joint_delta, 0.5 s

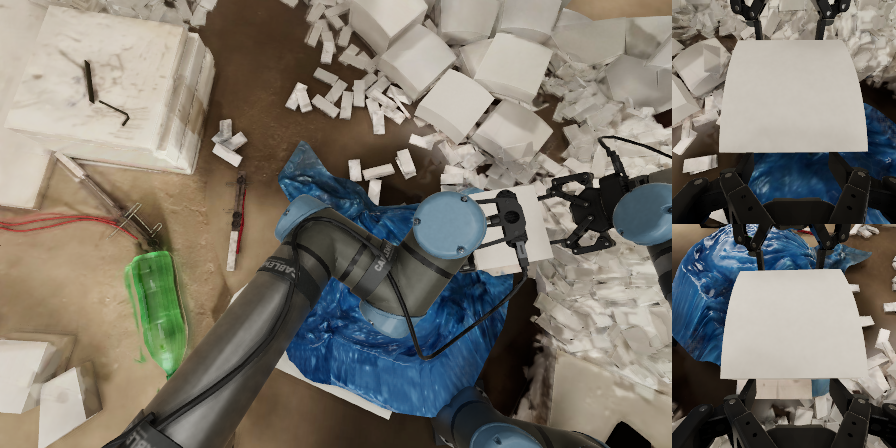R joints -106 -95 -105 -82 116 -115, 430 -451 205, -5 50 -87, 100 9 0, 87. L joints -127 -111 -94 -45 70 44, 416 -286 204, 5 -49 -87, -100 -10 0, 88. Camera 351 -2 789, 17 -5 -98, -7 -100 3

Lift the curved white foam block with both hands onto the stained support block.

R473491480513497471499 L474476500537506475499
